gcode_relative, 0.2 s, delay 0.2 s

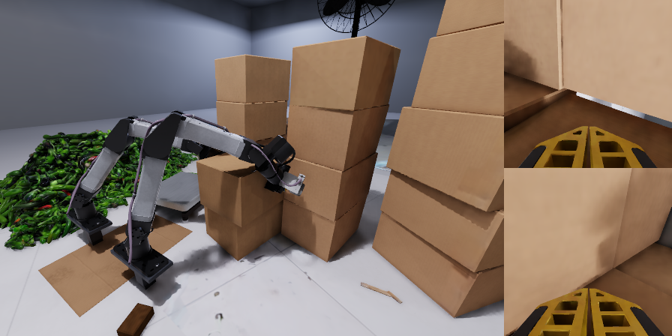R 422 -481 269, 73 -12 -68, -67 10 -73, 0. L 468 -207 278, 84 -11 -53, 53 -8 85, 0. Camera -238 -755 615, 78 50 -36, 54 -84 0

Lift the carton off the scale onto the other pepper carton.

T1 G91 G1 X15.2 Y26.2 Z3.1 A1.1 B-1.1 C0.6 S0.0
T2 G91 G1 X15.8 Y8.8 Z-0.8 A-0.3 B-0.4 C-1.8 S0.0
